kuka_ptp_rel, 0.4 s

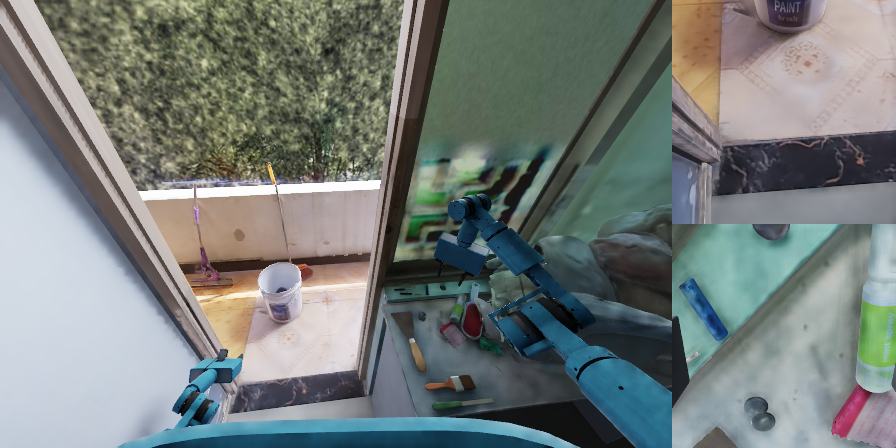R joints 159 -83 53 48 39 -108 -116, 611 -410 124, 0 0 -100, -65 -76 0, 63. L joints -82 -93 99 -73 26 23 -26, 512 420 -215, 70 1 -71, 0 -100 -2, 72. Torso joints 373. Base. Camera 57 0 742, 82 -1 -57, -2 -100 -1

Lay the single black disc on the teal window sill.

R: PTP_REL {A1 -0.10, A2 0.39, A3 2.84, A4 4.36, A5 -1.51, A6 -4.88, A7 1.29}
R: GRIP(66.3)
